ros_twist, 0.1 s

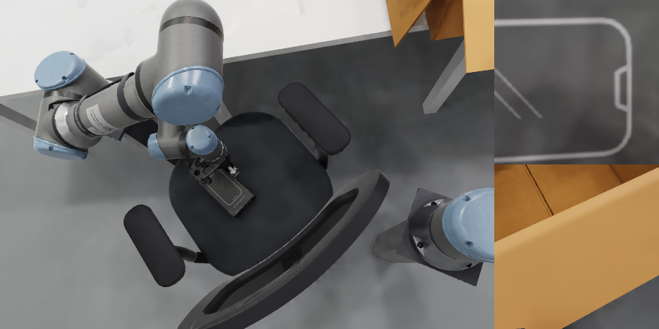R 376 -537 413, 45 -2 -89, -1 -100 2, 88. L 6 157 -270, 2 4 -100, 33 94 4, 52. Camera -162 -254 833, 17 30 -94, 40 -89 -21

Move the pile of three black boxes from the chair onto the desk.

right_twist: {linear: {x: 0.000, y: 0.000, z: 0.000}, angular: {x: 0.00, y: 0.00, z: 0.00}}
right_gripper: {position: 0.088}
left_twist: {linear: {x: -0.046, y: 0.030, z: 0.000}, angular: {x: 0.01, y: 0.02, z: 0.25}}
left_gripper: {position: 0.053}
